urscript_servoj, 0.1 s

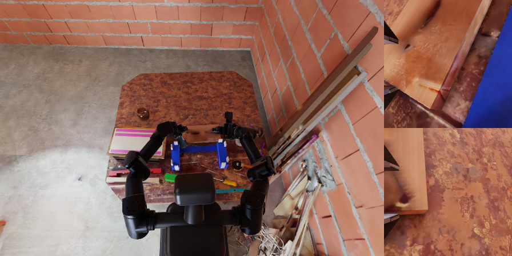R joints -47 -28 37 -61 -81 56 -20, 618 -193 37, 49 33 -81, 4 -93 -35, 58. L joints -57 16 -59 -52 -61 -30 -49, 622 57 35, 41 -24 -88, -31 87 -38, 55. Camera -90 4 1328, 49 -1 -87, -4 -100 -1
servoj([-0.8264, -0.4836, 0.6397, -1.0634, -1.4118, 0.9772, -0.3482]) # right
rq_move(117) # right
servoj([-0.9919, 0.2751, -1.0317, -0.9065, -1.0687, -0.5264, -0.8612]) # left
rq_move(122) # left

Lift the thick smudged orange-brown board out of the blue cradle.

servoj([-0.8257, -0.4840, 0.6413, -1.0629, -1.4100, 0.9746, -0.3237]) # right
rq_move(121) # right
servoj([-0.9901, 0.2749, -1.0306, -0.9101, -1.0662, -0.5304, -0.8523]) # left
rq_move(125) # left
